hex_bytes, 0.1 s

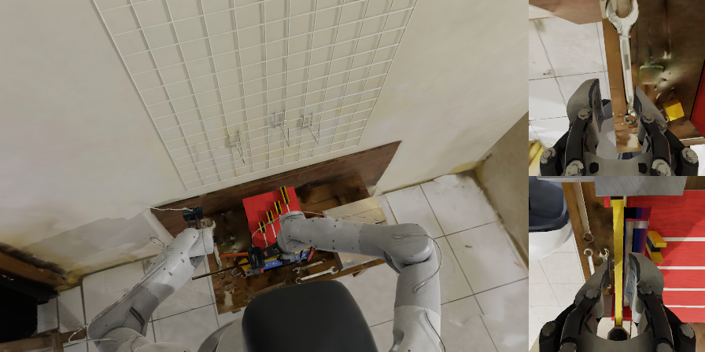R 40 1318 296, -18 98 -6, -26 1 96, 16. L -217 1382 364, -2 96 29, 98 -5 20, 34. Camera 1481, -1 91 41, 100 1 0

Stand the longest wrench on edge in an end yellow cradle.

800800800800800800E167F38298488097E27DCBBF
